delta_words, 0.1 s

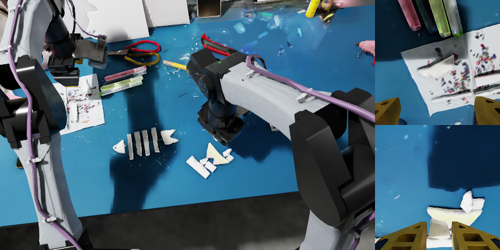R 53 663 296, 0 100 -1, 69 -1 -72, 18. L -314 642 475, 0 100 -2, 1 -2 -100, 62. Camera 719, -3 90 44, 100 3 0

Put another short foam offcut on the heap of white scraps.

R right 3 up 19 near 5 tipaway 0 close 4 L right 0 open 1
